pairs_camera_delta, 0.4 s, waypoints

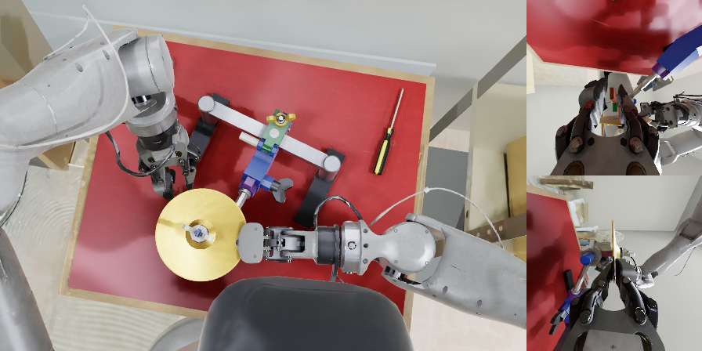R -32 102 1042, -100 -2 3, -3 -15 -99, 4. L -132 15 1115, 17 64 75, 98 -22 -4, 17. Camera 1255, 0 -17 -99

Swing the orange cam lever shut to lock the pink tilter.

R: position x=-2 y=+0 z=-1 rotation rx=+0.0 ry=-0.1 rz=-0.1 grip=-4 | L: position x=-23 y=+10 z=+0 rotation rx=-1.3 ry=-2.4 rz=-17.2 grip=-1
